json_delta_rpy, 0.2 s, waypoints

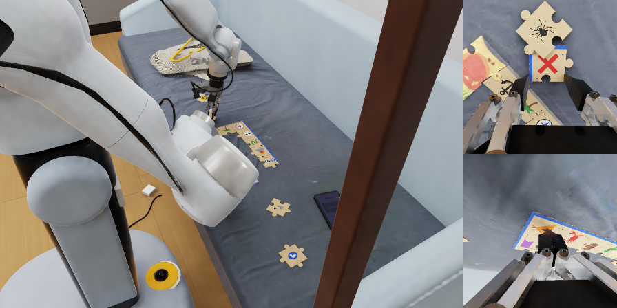R 397 85 11, 42 22 -88, -47 89 -1, 0. L 470 409 24, -11 8 -99, 61 79 -1, 50. Camera 81 -682 823, 30 70 -64, 92 -40 -1

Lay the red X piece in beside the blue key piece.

{"right": {"position": {"x": -0.3, "y": -0.9, "z": 0.0}, "rotation": {"roll": -0.1, "pitch": 0.2, "yaw": 0.1}}, "left": {"position": {"x": 10.1, "y": -5.6, "z": 14.6}, "rotation": {"roll": 0.3, "pitch": 0.0, "yaw": -0.7}, "grip": 0.41}}
